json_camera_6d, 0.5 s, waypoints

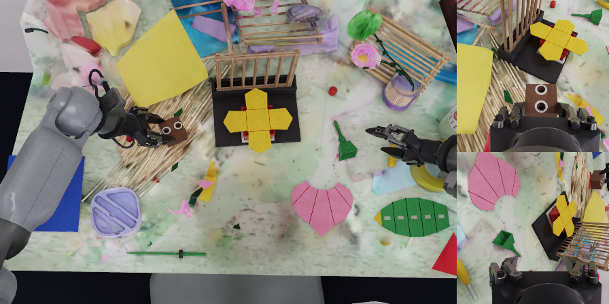R 335 -27 1202, -58 -19 79, -62 -53 -58, 77. L -145 -51 1274, 56 7 82, 46 80 -38, 52. Camera 1326, 0 -28 -96
{"right": {"position": [0.335, -0.027, 1.202], "rotation": [-0.528, 0.827, -0.193, -0.617, -0.530, -0.582], "gripper": 0.077}, "left": {"position": [-0.145, -0.051, 1.274], "rotation": [0.687, -0.593, -0.420, 0.459, 0.803, -0.381], "gripper": 0.052}}

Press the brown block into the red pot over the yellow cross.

{"right": {"position": [0.335, -0.027, 1.202], "rotation": [-0.528, 0.827, -0.193, -0.617, -0.530, -0.582], "gripper": 0.078}, "left": {"position": [0.048, -0.091, 1.289], "rotation": [0.764, -0.267, -0.588, 0.105, 0.950, -0.296], "gripper": 0.038}}
